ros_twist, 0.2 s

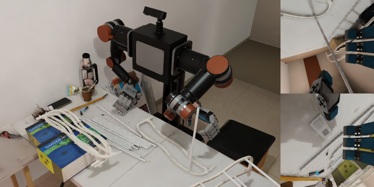R 191 -146 46, 39 -33 -86, -92 -3 -40, 34, tips -99 -65 136, -99 -111 135, -73 -127 132, -46 -142 128. L 269 484 280, 90 0 -44, -13 96 -25, 53, tips -101 60 139, -106 127 140, -79 142 138, -49 152 132. Camera 1417 1106 1380, -62 -55 -56, -67 75 0

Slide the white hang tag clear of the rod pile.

right_twist: {linear: {x: 0.073, y: -0.133, z: -0.018}, angular: {x: 0.02, y: 0.02, z: 0.08}}
right_gripper: {position: 0.035}
right_thumb: {thumb_x: 0.000, thumb_y: 0.000, thumb_z: 0.000}
right_index: {index_x: 0.000, index_y: 0.000, index_z: 0.000}
right_middle: {middle_x: 0.000, middle_y: 0.000, middle_z: 0.000}
right_ring: {ring_x: 0.000, ring_y: 0.000, ring_z: 0.000}
left_twist: {linear: {x: 0.000, y: 0.000, z: 0.000}, angular: {x: 0.00, y: 0.00, z: 0.00}}
left_gripper: {position: 0.054}
left_thumb: {thumb_x: 0.000, thumb_y: 0.000, thumb_z: 0.000}
left_index: {index_x: 0.000, index_y: 0.000, index_z: 0.000}
left_middle: {middle_x: 0.000, middle_y: 0.000, middle_z: 0.000}
left_ring: {ring_x: 0.000, ring_y: 0.000, ring_z: 0.000}
